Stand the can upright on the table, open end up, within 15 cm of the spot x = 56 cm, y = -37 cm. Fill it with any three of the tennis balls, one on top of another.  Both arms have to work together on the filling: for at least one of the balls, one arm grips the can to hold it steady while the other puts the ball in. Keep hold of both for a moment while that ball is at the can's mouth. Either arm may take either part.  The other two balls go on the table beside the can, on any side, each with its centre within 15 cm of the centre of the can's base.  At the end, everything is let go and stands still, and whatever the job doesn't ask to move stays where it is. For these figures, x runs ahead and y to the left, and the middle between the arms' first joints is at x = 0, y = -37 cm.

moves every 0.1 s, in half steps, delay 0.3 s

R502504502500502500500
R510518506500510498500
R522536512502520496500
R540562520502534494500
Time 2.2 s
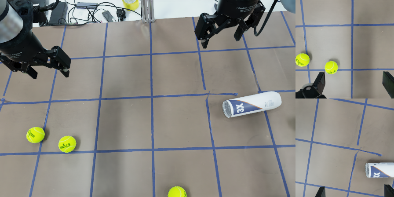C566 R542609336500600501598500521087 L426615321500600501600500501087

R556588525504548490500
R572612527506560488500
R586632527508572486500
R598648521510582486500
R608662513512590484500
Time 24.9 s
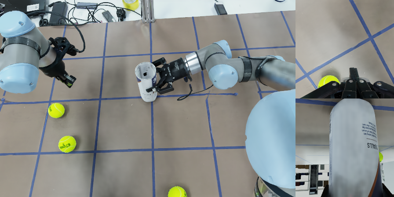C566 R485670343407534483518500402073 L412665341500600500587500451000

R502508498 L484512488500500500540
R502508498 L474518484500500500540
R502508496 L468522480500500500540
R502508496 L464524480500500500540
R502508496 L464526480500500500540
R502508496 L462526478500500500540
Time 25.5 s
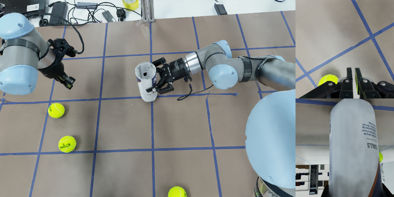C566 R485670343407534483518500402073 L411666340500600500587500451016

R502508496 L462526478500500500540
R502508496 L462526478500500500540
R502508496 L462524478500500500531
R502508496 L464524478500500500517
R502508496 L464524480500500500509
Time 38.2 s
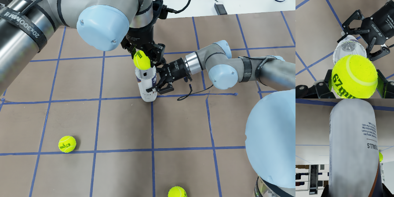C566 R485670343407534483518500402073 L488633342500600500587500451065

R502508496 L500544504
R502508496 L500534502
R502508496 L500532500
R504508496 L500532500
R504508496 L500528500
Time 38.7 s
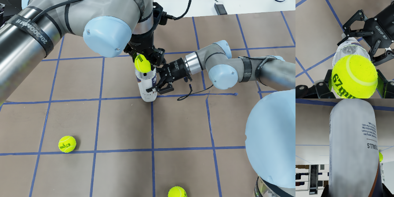C566 R485670343407534483518500402073 L488640343500600500587500451065

R502508496 L500528500
R502508496 L500526500
R502508496 L500520500
R502508498 L500516500
R502508498 L500514498
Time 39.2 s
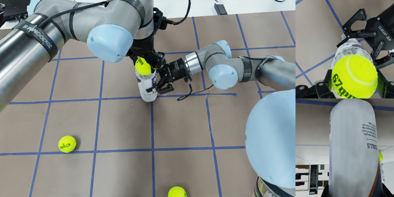C566 R485670343407534483518500402073 L488644344500600500587500451065

R502508498 L500510498
R502508498 L500508498
R502508498 L500506498
R504508496 L500504500
R502508496
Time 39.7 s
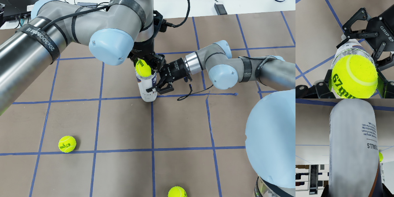C566 R485670343407534483518500402073 L488646344500600500587500451065

R502508496
R502508496
R502508496
R502508496
R502508496
R502508496 L500498500500500500522
R502508496 L500500500500500500522
R502508498 L500500500500500500522
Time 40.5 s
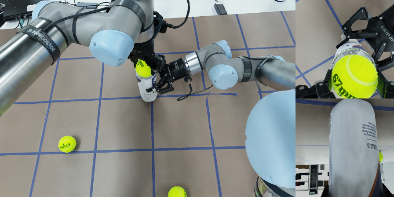C566 R485670343407534483518500402073 L488647344500600500587500451065

R502508498 L500500500500500500522
R504508498 L500488500500500500522
R502508496 L500476500500500500508
R502508496 L500464500
R502508496 L500456500
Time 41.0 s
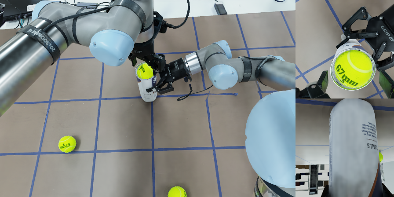C566 R485670343407534483518500402073 L488647344500600500587500451083

R502508496 L500460500
R504508498 L500470500
R504508498 L500480500
R502508496 L500488500
R502508496 L500492500
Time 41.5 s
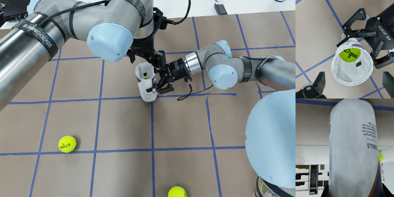C566 R485670343407534483518500402073 L488643344500600499587500451087

R502508498 L500494500
R502508498
R502508498
R504508498
R504508498
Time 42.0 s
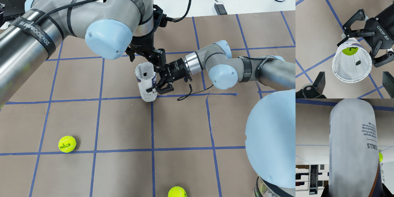C566 R485670343407534483518500402073 L488641344500600500587500451087

R504508498
R502508496
R502508496
R502508496 L492504500
R502508498 L466510500
R502508498 L428520495
R502508496 L382530491
R504508496 L338544478
R502508496 L300558464
R502508496 L271572442
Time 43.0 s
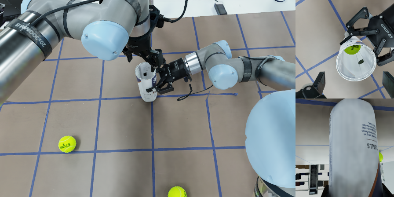C566 R485670343407534483518500402073 L485642344500600500587500451087

R502508496 L253584415
R502508498 L309568426
R504508498 L307576404
R502508498 L311586382
R502508498 L303600356
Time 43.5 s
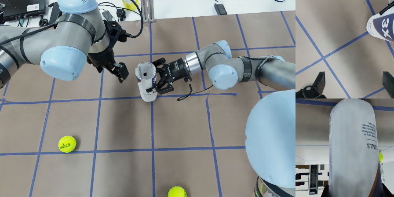C566 R485670343407534483518500402073 L455650338500600500587500451087

R502508498 L349580378
R502508498 L357588364
R504508496 L374590353
R504508496 L382598341
R502508496 L396598337
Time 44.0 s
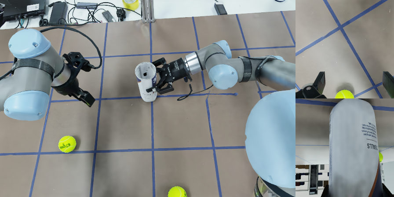C566 R485670343407534483518500402073 L426663321500600500587500451087

R502508496 L416592347
R502508496 L437580369
R502508496 L459560402
R502508498 L477540436
R502508498 L486524462
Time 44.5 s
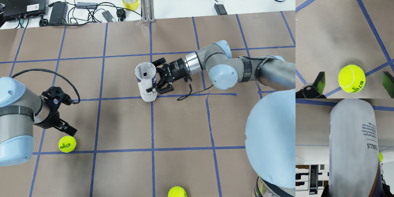C566 R485670343407534483518500402073 L409677298500600500587500451087

R502508498 L494512480
R504508498 L498506490
R504508498 L498504494
R504508496 L500502498
R502508496
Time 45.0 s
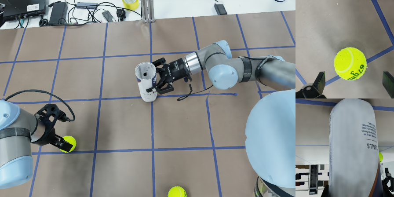C566 R485670343407534483518500402073 L405682289500600500587500451087

R502508496
R502508496
R502508496
R502508498
R502508498
R504508498
R504508498
R502508498 L498510502
R502508496 L498522504
R502508496 L496532504
R502508496 L498540502
R504508498 L498546502
R504508498 L498546500
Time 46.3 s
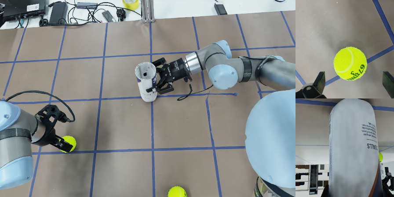C566 R485670343407534483518500402073 L405684289500600500587500451087

R502508498 L498536500
R502508496 L498534500
R502508498 L498534498
R502508498 L500530498
R502508498 L500530498
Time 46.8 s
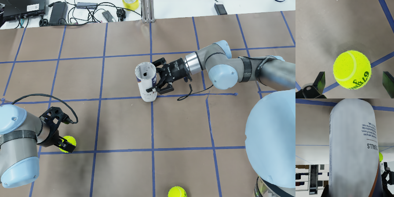C566 R485670343407534483518500402073 L404690289500600500587500451087

R502508498 L500528498
R502508496 L500528498
R504508496 L500522498
R504508496 L500518498500500500460
R504508496 L500512498500500500460
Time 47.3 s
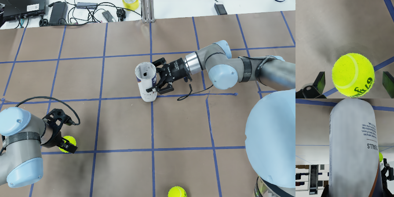C566 R485670343407534483518500402073 L404694289500600500587500451087

R502508496 L500508498500500500460
R502508496 L500506498
R502508498 L500504498500500500460
R502508498 L500504498500500500460
R502508498 L500492498500500500460
